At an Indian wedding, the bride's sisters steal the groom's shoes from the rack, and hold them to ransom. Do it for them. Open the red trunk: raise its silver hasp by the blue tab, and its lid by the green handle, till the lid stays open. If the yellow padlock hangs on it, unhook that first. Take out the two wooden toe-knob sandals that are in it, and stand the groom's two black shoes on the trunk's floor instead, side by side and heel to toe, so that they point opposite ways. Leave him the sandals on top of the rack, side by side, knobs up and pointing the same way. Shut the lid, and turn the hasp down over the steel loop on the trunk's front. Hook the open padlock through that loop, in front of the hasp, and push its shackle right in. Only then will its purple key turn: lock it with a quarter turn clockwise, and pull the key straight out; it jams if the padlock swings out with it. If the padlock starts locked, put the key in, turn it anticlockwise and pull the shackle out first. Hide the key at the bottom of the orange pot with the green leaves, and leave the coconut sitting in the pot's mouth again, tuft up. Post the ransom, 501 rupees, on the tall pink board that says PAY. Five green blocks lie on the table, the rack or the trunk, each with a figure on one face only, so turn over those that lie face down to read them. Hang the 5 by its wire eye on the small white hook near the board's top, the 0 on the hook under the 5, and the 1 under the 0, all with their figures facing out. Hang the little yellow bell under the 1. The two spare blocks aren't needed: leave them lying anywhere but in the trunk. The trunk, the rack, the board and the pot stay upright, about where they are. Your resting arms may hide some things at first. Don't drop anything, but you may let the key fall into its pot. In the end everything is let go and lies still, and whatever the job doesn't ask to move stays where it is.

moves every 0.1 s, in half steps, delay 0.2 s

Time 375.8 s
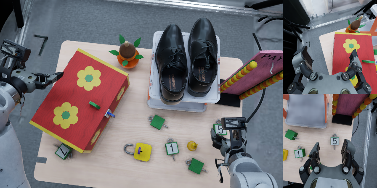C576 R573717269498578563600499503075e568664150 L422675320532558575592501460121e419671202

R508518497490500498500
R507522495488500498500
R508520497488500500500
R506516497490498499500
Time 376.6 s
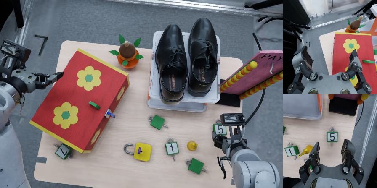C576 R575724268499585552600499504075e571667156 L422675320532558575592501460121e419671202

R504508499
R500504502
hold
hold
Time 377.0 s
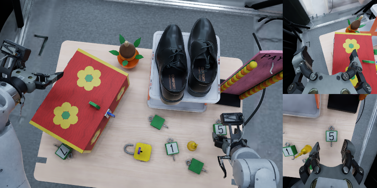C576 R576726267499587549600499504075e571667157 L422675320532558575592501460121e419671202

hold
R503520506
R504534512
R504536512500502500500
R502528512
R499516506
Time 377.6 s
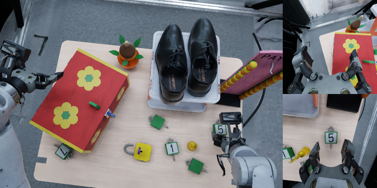C576 R577731269500587549600498503075e571668159 L422675320532558575592501460121e419671202

R499512506
R497512508
R497514508
R497514508
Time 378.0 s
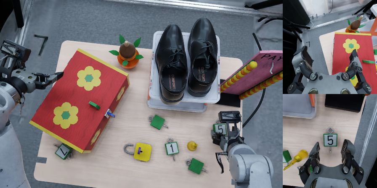C576 R577734270500587549600499503075e571669161 L422675320532558575592501460121e419671202

R497514508
R497512508
R497508507
R499504504500500500460
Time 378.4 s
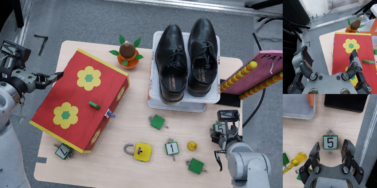C576 R577737271500587549600499503075e571669162 L422675320532558575592501460121e419671202

R498500502500500500460
R498500502500500500469
R498500500500500500483
R498500500500500500483
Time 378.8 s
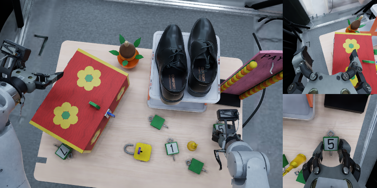C576 R577737272500587549600498503050e571669163 L422675320532558575592501460121e419671202

R498500500500500500483
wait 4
R498466500502502502490
R498432500
R506420513520502499490
R513428522534502495490
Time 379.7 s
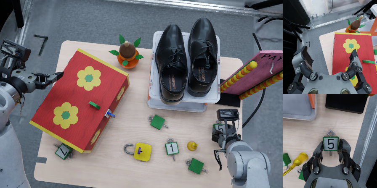C576 R576731272500587549600499502050e570669161 L422675320532558575592501460121e419671202

R513440518536504497490
R511440519538504496490
R513440518538504496490
R511442517536504497490
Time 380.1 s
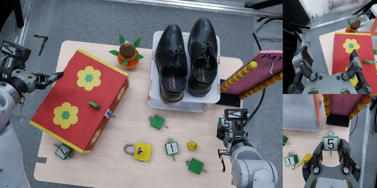C576 R578715279503568573600496499050e568666154 L422675320532558575592501460121e419671202

R511440517538504496490
R511440517538504498490
R513442516538504498490
R513440518538504496490
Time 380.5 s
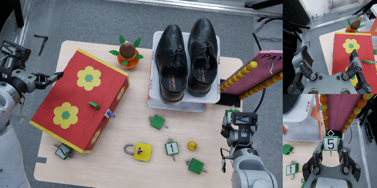C576 R579702284506545589600495495050e564665149 L422675320532558575592501460121e419671202

R513444516536504497490
R513442516536504497490
R513442516538504496490
R513440516538504498490
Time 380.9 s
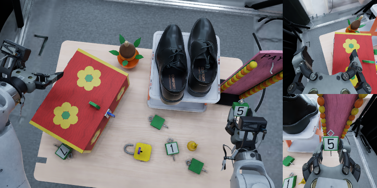C576 R581690288509522597600495492050e561665148 L422675320532558575592501460121e419671202

R513442518538504498490
R511440519538504496490
R509440519538502496490
R509438519538502498490
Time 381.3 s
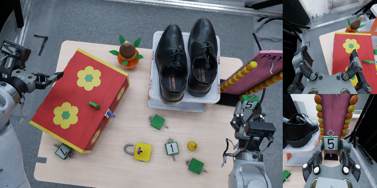C576 R583677292512494599599496488050e559667151 L422675320532558575592501460121e419671202

R511440519538504498490
R509438519538504498490
R509438521538504498490
R509436523540504496490
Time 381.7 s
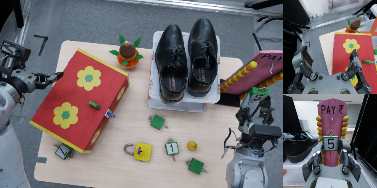C576 R585664295513467593599498485050e558670159 L422675320532558575592501460121e419671202

R506462515524502498490
R503488508506500499490
hold
hold
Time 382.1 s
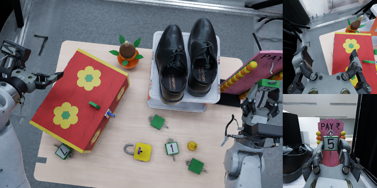C576 R586655298514451586599499483050e558673167 L422675320532558575592501460121e419671202

R502500516
R504502528
R505500532
R503500518
R502500514
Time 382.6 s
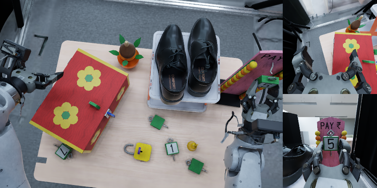C576 R587656302514451586599499483050e559674169 L422675320532558575592501460121e419671202

R504504514
R504502512
R501504510
R501506510
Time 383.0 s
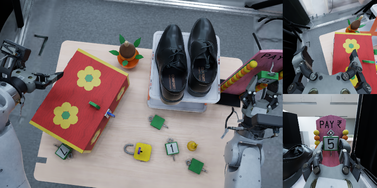C576 R587656305514452586599499483050e559674172 L422675320532558575592501460121e419671202

R501504506
R503508504
R503512504
R501508504
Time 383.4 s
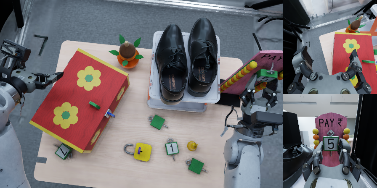C576 R587658306514451586599499483050e559675174 L422675320532558575592501460121e419671202

R500502502500500500515
R500498500500502500515
R500498500500502500513
hold
